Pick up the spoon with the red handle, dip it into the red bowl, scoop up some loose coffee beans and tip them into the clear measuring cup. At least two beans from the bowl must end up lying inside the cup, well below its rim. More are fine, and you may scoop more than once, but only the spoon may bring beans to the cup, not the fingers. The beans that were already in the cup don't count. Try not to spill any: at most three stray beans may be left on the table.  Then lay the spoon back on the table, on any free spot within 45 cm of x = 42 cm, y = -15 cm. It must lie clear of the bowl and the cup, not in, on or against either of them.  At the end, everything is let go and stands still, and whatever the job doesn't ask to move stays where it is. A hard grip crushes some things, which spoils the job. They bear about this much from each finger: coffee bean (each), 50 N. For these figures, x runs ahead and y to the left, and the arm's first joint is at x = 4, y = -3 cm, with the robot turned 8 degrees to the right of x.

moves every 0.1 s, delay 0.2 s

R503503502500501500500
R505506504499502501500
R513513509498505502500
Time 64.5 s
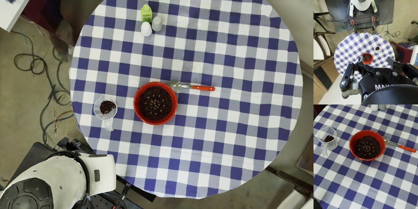C588 R460681221501600504421499562084e402607113

R521520514498507502500
R532528521497511504500
R539534526495514505500
R548538532494517507500
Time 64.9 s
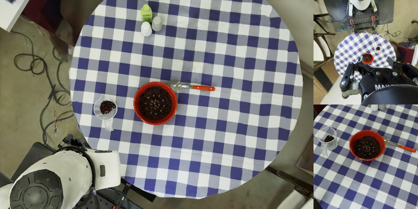C588 R463687223500600502424498565084e405604119

R554541538493519508500
R561545545493521509500
R566548549493523510500
R569552553493524512500
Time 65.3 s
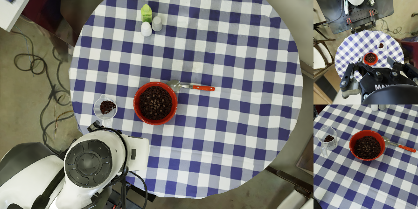C588 R476698231494600497436499577084e416599136

R571554556493525513500
R573558558494526513500
R574561559494526513500
R572566557494525513500
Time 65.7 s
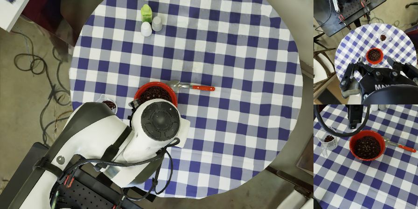C588 R494714244483598494455498590084e436602161

R570569555495524514500
R566573552495523513500
R563575550496522513500
R557578546497520512500
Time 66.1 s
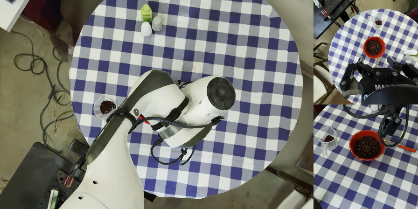C588 R514734258471596495478498598084e457617183

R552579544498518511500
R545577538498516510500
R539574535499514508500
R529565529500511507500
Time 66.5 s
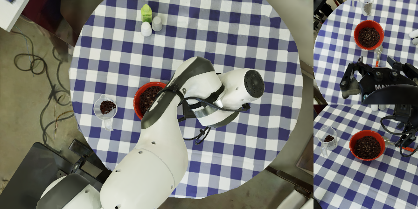C588 R528758268462592499496500600084e473642196

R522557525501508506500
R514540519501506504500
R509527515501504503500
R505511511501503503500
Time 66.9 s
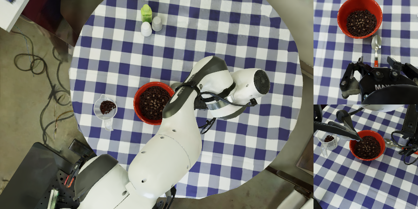C588 R535778273458591501504501600084e480665201

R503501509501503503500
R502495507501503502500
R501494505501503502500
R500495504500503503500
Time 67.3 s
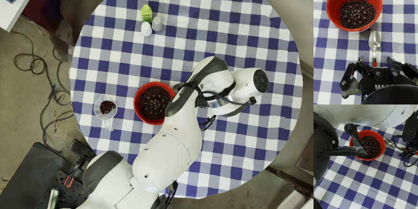C588 R536782275458591502504500600084e481674201

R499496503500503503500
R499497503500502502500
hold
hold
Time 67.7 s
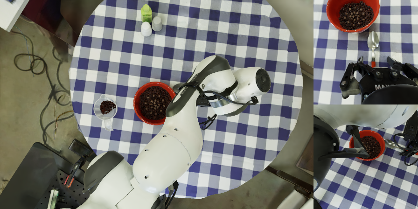C588 R537781276457590502506500600084e482675201

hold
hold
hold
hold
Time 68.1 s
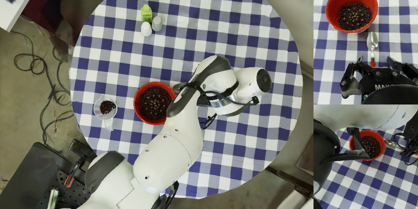C588 R536781276456590503507500600084e482676201

hold
R504500498
R507500497500499498500
R515500495500498496500
R521500493500497494500
R523501492499496494500
R522502491499495493500
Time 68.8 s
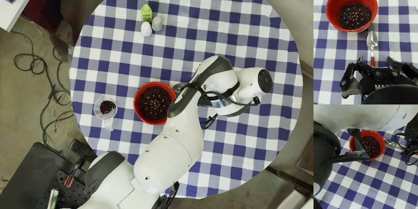C588 R538780276457590504507500600084e482676200

R517504492499495494500
R511504493498495496500
R509504494499495496500
R507504494498495496500
